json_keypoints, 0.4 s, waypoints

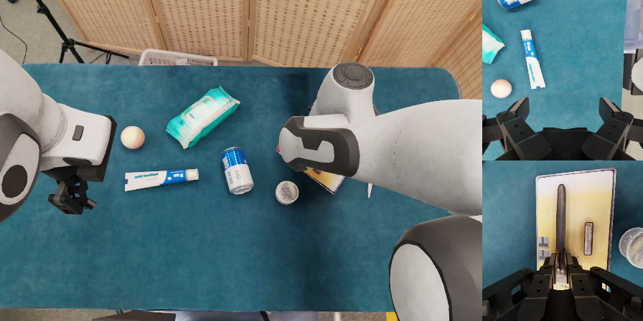R 512 -200 65, 0 0 -100, -84 55 0, 11. L 326 241 302, -2 -2 -100, -100 1 2, 85. Camera 158 -26 858, 37 2 -93, 6 -100 0
{"right": {"points": [512.3, -199.5, 185.0, 524.8, -207.9, 65.0, 499.2, -191.2, 65.0]}, "left": {"points": [327.9, 243.5, 422.4, 273.3, 241.4, 303.4, 378.2, 240.3, 301.5]}}

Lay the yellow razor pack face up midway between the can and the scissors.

{"right": {"points": [516.0, -196.6, 161.0, 524.4, -202.9, 41.0, 507.4, -191.8, 41.0]}}
